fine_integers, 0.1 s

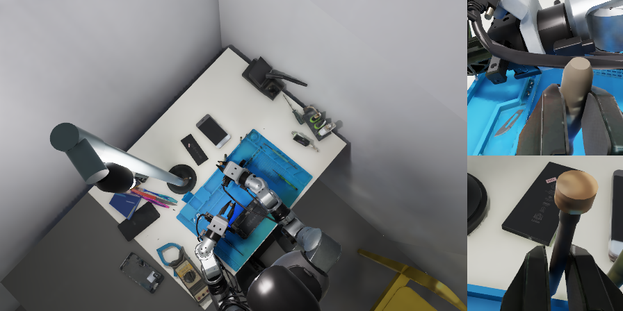R 389 -136 66, 91 18 -37, 21 -98 4, 8. L 256 -62 131, 21 -95 -22, -98 -22 2, 10. Camera 245 -55 1079, 13 -14 -98, -72 -69 0
38896,-13612,6557,-25106,-3054,-17114,771,25634,-6176,13080,15521,-12236,12268,955

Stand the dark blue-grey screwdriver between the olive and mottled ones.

39018,-13419,6862,-24963,-3154,-17219,0,25638,-6172,13079,15523,-12236,12269,0
